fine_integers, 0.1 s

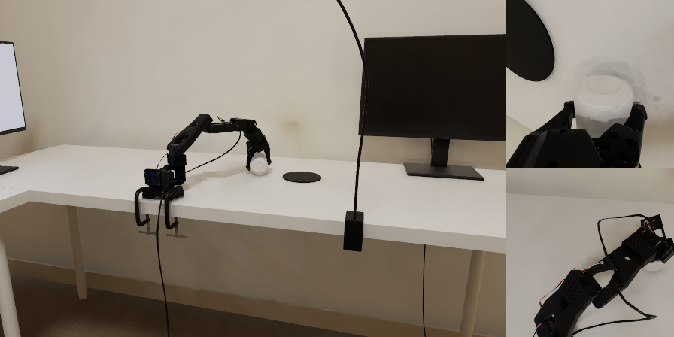R 272 -206 33, 36 -29 -88, -21 90 -38, 58. Camera -916 -485 329, 94 25 -25, 26 -97 0
27153,-20570,3263,-3928,27392,-5042,5751

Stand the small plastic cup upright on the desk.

27160,-20550,3303,-3928,27392,-5042,3824
